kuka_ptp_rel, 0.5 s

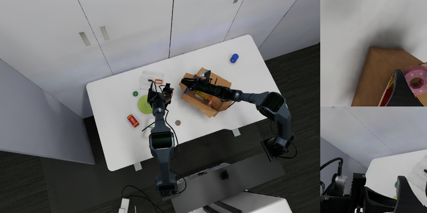R joints 30 122 -69 -22 -38 57, 466 37 282, 68 69 -24, 39 -62 -68, 25. L joints -14 116 -74 -40 30 -39, 444 130 199, 34 -42 -84, 76 -41 51, 33. Camera 48 321 1455, 26 -9 -96, -32 -95 0

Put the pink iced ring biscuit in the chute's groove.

R: PTP_REL {A1 0.23, A2 0.04, A3 0.00, A4 0.54, A5 -0.30, A6 0.14}
R: GRIP(24.0)
L: PTP_REL {A1 -0.01, A2 0.18, A3 -7.14, A4 -2.15, A5 3.29, A6 1.39}
L: GRIP(28.6)
